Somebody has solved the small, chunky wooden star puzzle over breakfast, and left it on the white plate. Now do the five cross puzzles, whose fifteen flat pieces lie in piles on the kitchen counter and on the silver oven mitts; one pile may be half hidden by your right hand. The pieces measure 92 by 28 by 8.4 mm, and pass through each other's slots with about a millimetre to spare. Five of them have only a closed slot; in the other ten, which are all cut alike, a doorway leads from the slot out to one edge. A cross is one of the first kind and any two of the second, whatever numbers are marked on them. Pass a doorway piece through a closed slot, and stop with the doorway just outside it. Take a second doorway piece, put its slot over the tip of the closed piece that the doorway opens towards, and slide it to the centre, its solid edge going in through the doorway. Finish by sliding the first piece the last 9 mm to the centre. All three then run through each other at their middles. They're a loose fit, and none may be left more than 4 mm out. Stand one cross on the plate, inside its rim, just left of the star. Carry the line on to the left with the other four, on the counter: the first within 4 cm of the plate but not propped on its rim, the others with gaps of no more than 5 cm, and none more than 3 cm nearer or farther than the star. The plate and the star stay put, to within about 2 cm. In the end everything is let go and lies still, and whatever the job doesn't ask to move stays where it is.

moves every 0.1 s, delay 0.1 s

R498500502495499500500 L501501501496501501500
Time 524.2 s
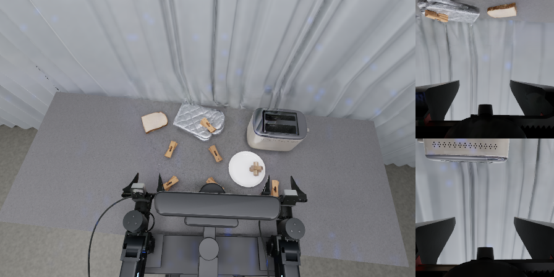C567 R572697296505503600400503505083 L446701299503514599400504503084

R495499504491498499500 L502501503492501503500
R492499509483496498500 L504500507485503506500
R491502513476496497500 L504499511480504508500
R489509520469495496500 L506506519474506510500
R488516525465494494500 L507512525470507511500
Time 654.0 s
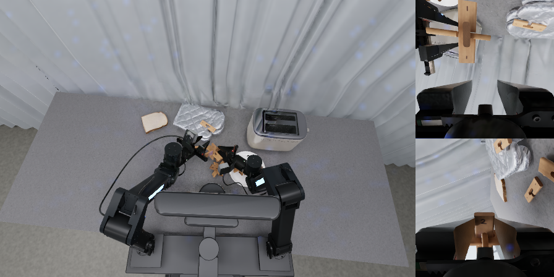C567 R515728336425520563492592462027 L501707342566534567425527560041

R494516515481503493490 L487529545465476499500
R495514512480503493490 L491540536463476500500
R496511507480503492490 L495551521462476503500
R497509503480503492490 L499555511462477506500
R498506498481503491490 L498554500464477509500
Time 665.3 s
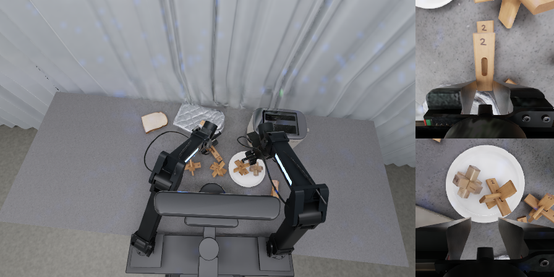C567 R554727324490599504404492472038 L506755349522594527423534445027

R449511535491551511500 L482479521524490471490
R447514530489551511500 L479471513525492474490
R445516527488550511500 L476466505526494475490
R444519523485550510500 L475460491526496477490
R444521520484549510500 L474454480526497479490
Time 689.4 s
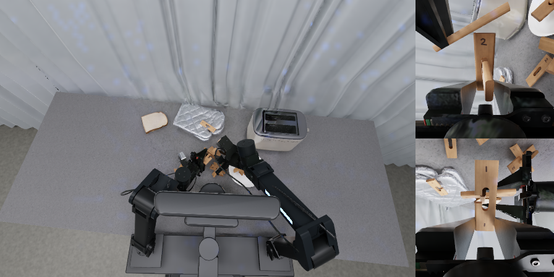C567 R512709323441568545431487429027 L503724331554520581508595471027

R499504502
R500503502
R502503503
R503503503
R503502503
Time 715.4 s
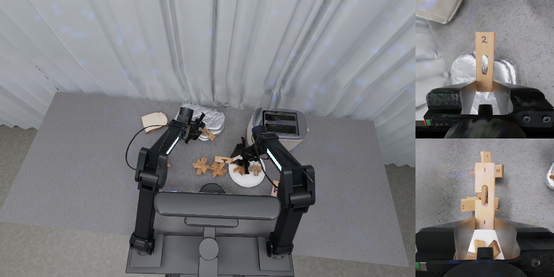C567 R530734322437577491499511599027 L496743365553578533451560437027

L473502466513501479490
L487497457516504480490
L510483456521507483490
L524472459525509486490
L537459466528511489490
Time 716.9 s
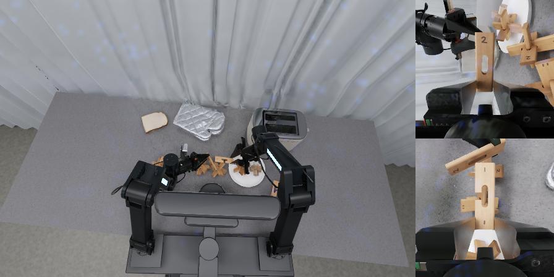C567 R530734322437577491499511599027 L505729326586524544480597487027

L501493500503501499490
L501495500
L501496500
L501498499
hold
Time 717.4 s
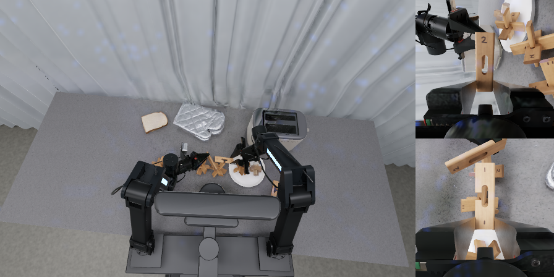C567 R530734322437577491499511599027 L505728327587522545480597489027

hold
R497500499498499500490
R494501498497499500490
R493501497
R494501497
R496501498
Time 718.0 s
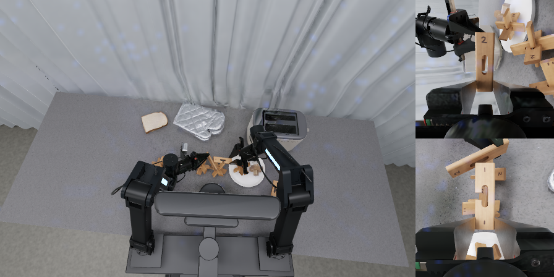C567 R528734322437577489497512599027 L505728327587522544481598489027

R497502498
R497503498
R497503498
R497504499
R497505499
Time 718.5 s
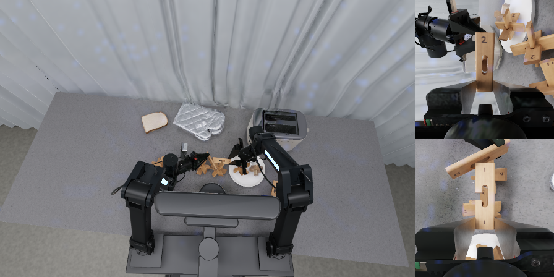C567 R527734321437577489498512599027 L505728326587522544481597489027

R499502499499500497490
R501500499499500495490
R502497499499500493490
R503494500500500493490
R503493499499500494490
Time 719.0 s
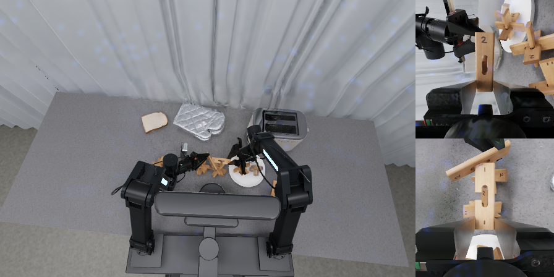C567 R527734321440579489497512599027 L505728326587522544480597489027

R503494499499500495490
R504498497499500497490
R503502495
R503502496500498500490
R504502498501495500490
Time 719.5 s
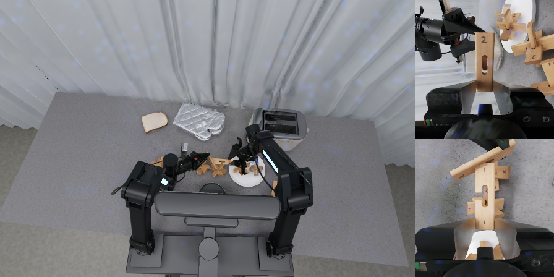C567 R527732320444582487497513599027 L505727326587522544481598490027

R502502502502490500490
R500502505502486501490
R499502506502485501490 L499501501
R498501505502486501490
R498502503501488501490
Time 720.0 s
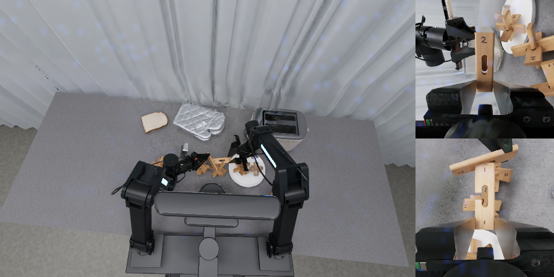C567 R527732323445582482480508598027 L506727326587522544481598490027

R498502502501490500490
R498501501500491500490
R497501500500492500490
R496501500500493501490
R495502501500493501490
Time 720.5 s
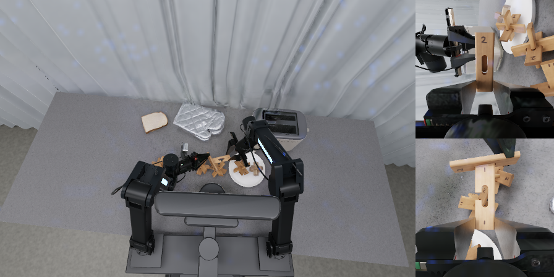C567 R526732325447582477466505594027 L506727326587522544481598490027

R494501501500493501490
R493500502500493500490
R494500501499494500490
R495501500499495500490
R495501500500495501490
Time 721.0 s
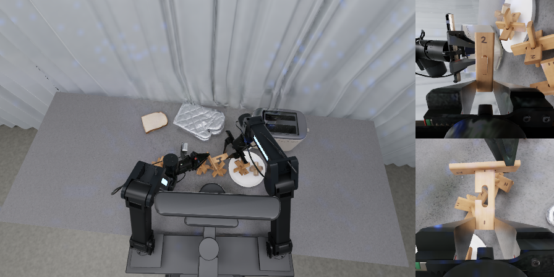C567 R523732327449582473457503590027 L505728327587522545481598489027

R496501500500497501490
R498501499
hold
hold
R500502499
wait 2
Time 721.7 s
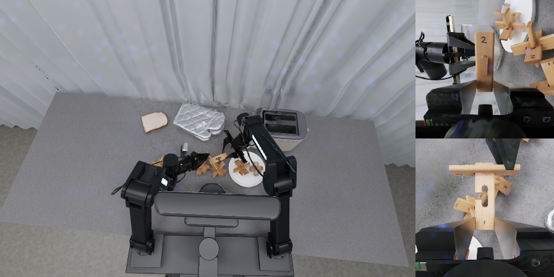C567 R522732327450582472454502589027 L505728327587522545481598489027

hold
hold
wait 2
R497499499500499499490
R493497497
R488496494
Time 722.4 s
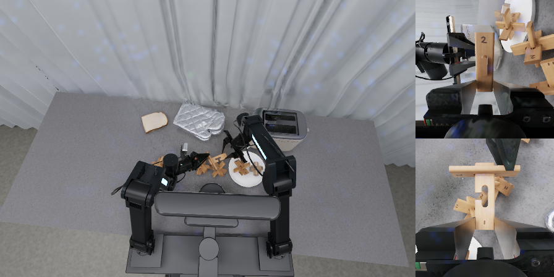C567 R522732327449581471454502589027 L505728327587522545481598489027

R486495493
R490496495
R492496497
R492497498
R491496497
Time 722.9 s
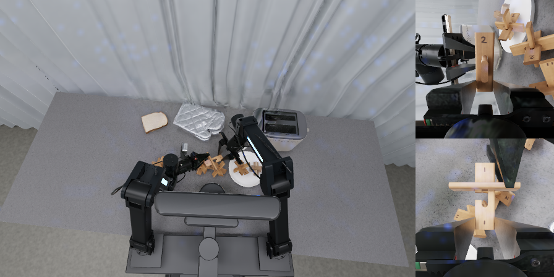C567 R517731325450581470453503588027 L505728326587522544480597489027

R494497499
R494497498
R493497497
R494497498
R495497498
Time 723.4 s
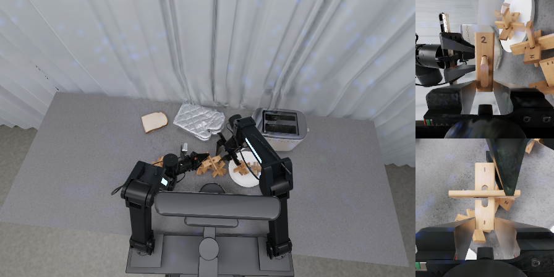C567 R515730324450582470453503588027 L505728327587522545480597489027

R496497498
R497498498
R498498498
R498498498
R499498499
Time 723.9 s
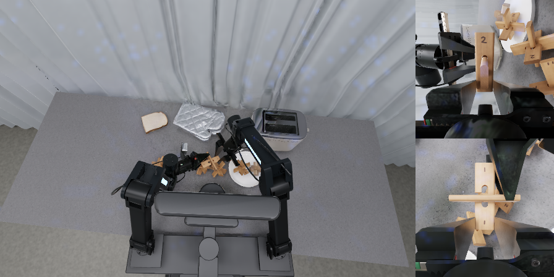C567 R514730323450582471453503588027 L505728327587522544481598489027

hold
hold
R499499499
hold
hold
hold
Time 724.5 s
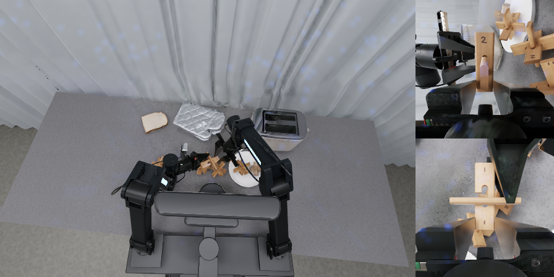C567 R513729322450582471453503588027 L505728327587522544481598489027

hold
hold
R500500500
R499500500
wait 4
R499500499
hold
hold
hold
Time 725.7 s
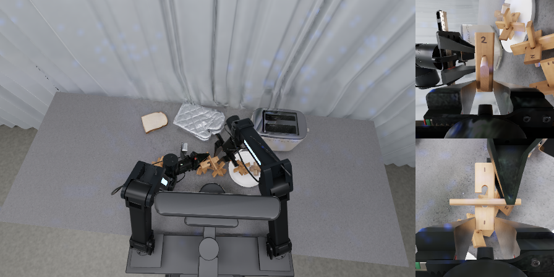C567 R513729322450582471453503588027 L505728327587522545481598489027

hold
hold
R500499499500499500516
R500499500500499500516
R500499500500500500510
R501499501
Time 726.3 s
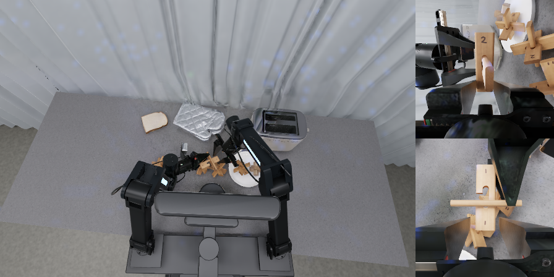C567 R512729322451582471453503588040 L505728327587522545481598489027

R502496502
R504494503
R507489504
R509486505
R520484507503498499500
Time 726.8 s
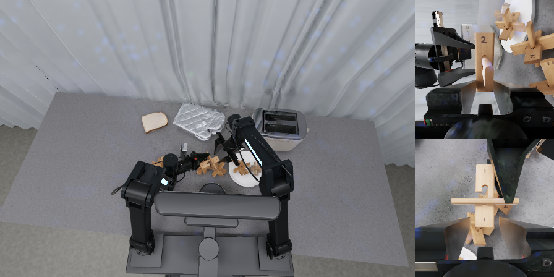C567 R514727323450582471453503588041 L505728327587522545481598489027

R530484509506496499500
R547493510512491497500 L500499503498496498490
R558502509518487495500 L500498505496492497490
R565513504520484492500 L499497507493487494490
R565518502521482491500 L498496509492484491490
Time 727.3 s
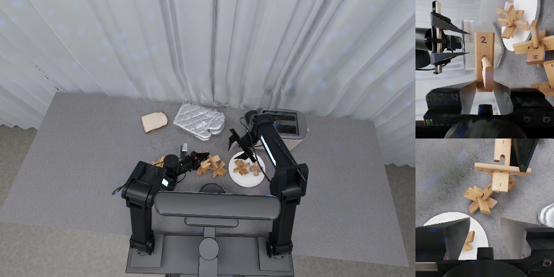C567 R533723326456588479444491582041 L505727328584522549484598485027

R564520496519481490500 L497492509493483490490
R563521493518480489500 L495492508494484489490
R562521488515480488500 L495494506495487490490
R561522484514480488500 L496494505496489491490
R558522478511480487500 L497496502497493494490
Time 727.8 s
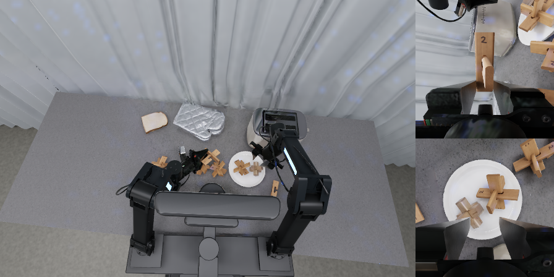C567 R563733319475597492421485560041 L504724331574516566502596474027

R556522475510480486500 L497497501498495496490
R549525475507481486500 L498499500499497497490
R544527476506482487500
R530529484504487491500
R521529491504491494500
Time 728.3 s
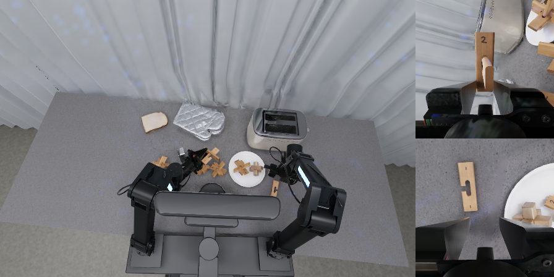C567 R586745303495600496407497535041 L503723331570513570509596472027

R510524499503495497500
R505518501502497498500
R502509504502498499500
R501504503
R501502502
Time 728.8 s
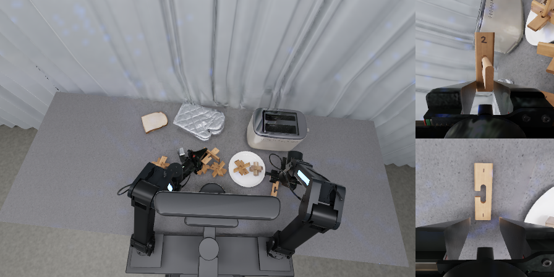C567 R589753301500600498404500529041 L503723331570514570509596472027

R501501502
R501501502
hold
hold
hold
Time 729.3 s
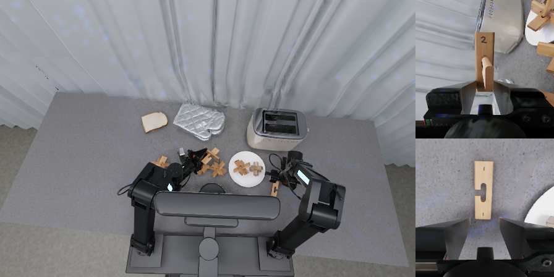C567 R589754301500600498404500529041 L503723331570514570509596472027

hold
R500506500500501500500
R501511500501502500500
R501515500
R500517501
R500517501
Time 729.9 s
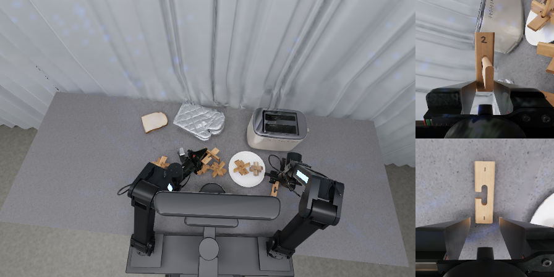C567 R590758301500600499404500529041 L503723331570514570509596472027

R500515501
R500509501
R500505501
R499502501
hold
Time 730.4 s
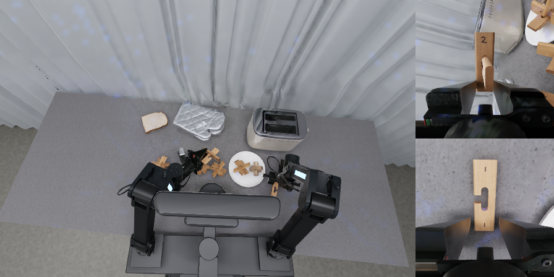C567 R590763301500600499404500530041 L503723331570514570509596472027

hold
hold
R499500500499501500475
R499500500499501500475
R499500500500500501487
R499500500500500501490
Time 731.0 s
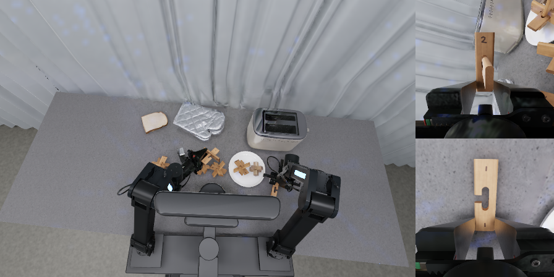C567 R590763301501600499405501530027 L503723331570514570509596472027

R499500500500500500490
R500500499500500500490
R500497499
R499495499
R500488499
R501483500
R494473506503497501490
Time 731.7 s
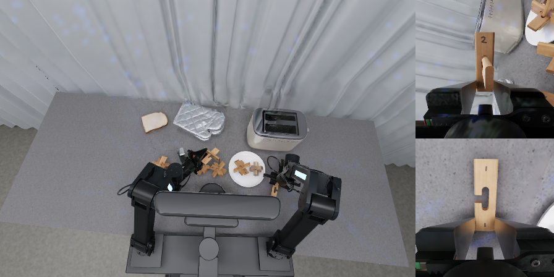C567 R590761301500600499405501530027 L503723331570514570509596472027

R488466512505494501490
R472462523511487503490
R460463529515482505490
R450463531518479507490
R446464531520477507490
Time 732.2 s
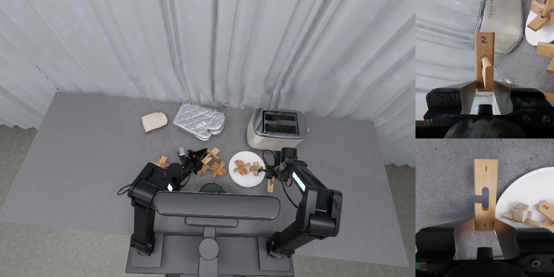C567 R578746309494599513401493513027 L503723331570514570509596472027

R444462527520477507490
R442461522520477508490
R442460514520477508490
R441458511520476508490
R442457504519476508490
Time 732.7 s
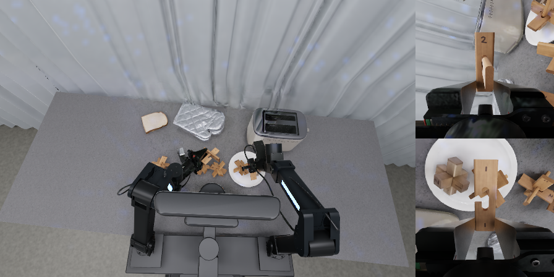C567 R551729319473589536406483472027 L503723331570514570509596472027

R442456500519476509490
R444457499518478509490
R446460497517480509490
R453468502514485507490
R459474506512488506490
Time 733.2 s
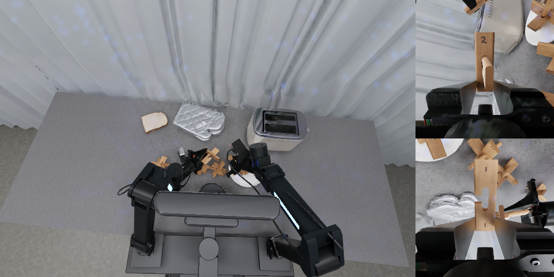C567 R524713318448575542424483437027 L503723331570514570509596472027

R472485510508493504490
R481493511505497502490
R490495509504499501490
R496494506503500501490
R499493505503501501490
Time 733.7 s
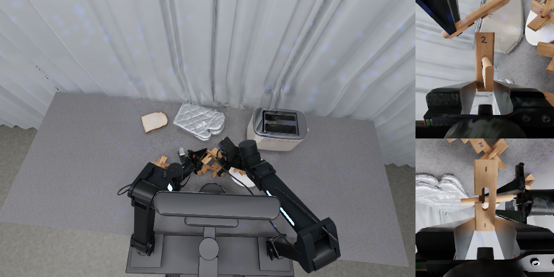C567 R514710321442570542431485429027 L503723331570514570509596472027

R499493505
R499494505
R499494505
R499495504
R499496502
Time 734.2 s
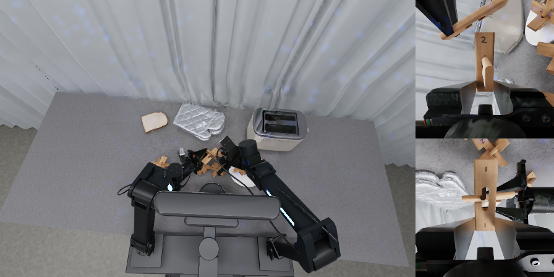C567 R514709322442569543431485429027 L503723331570514570509596472027

R500498501
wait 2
R497501501
R494504503501500499490
R494505503
R496506503
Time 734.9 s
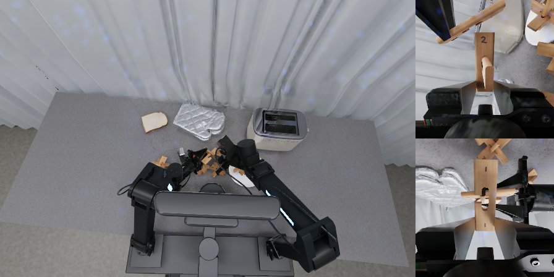C567 R513708322442568545431487429027 L503723331570514570509596472027

R497505503
R498505502
R500504502
R501504502
R502504502
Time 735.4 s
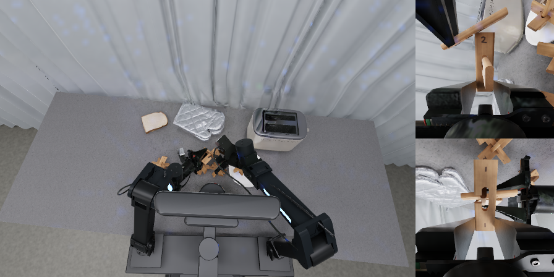C567 R512710324442568545430487429027 L503723331570514570509596472027

R503504502
R502505500
R502506499
R503508497
R504509496501500500490
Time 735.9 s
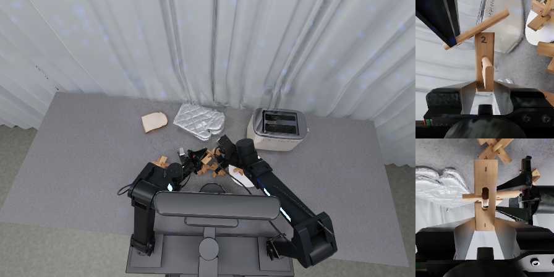C567 R512710324442568545430487429027 L503723331570514570509596472027

R505509495503501503490
R504506496505501505490
R503503497506502507490
R503503497507502508490
R503503497508502509490
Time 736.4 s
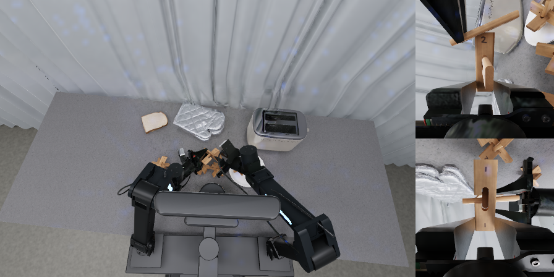C567 R514712322438559551430488429027 L504724331570514570509595471027

R502502498508502509490
R501502499506502508490
R501502499505501506490
R501502499504501505490
R500503499503501505490
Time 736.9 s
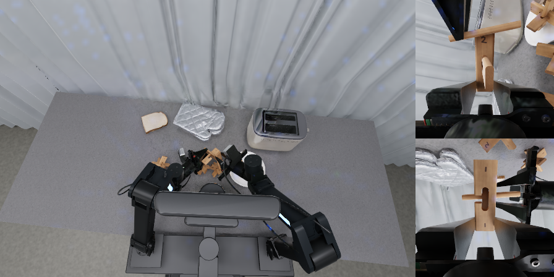C567 R514712322433544560430488430027 L504723331570514570509595472027

R500502499503501505490
R499502499503501505490
R498501500504501505490
R497500502505500505490
R497500502504500505490
